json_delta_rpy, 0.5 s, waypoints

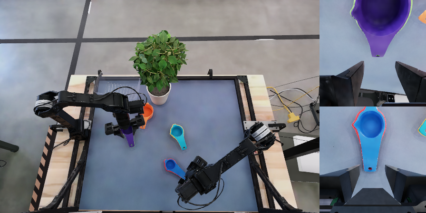R -199 -85 51, 21 25 -95, 81 -58 3, 46. L -23 192 105, -38 -10 -92, 29 -96 -1, 46. Camera -292 27 1025, 42 1 -91, 1 -100 -1

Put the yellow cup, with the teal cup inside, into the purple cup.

{"right": {"position": {"x": -17.4, "y": -71.5, "z": 55.9}, "rotation": {"roll": -0.1, "pitch": -0.2, "yaw": -0.3}}, "left": {"position": {"x": 0.0, "y": 0.2, "z": -0.1}}}
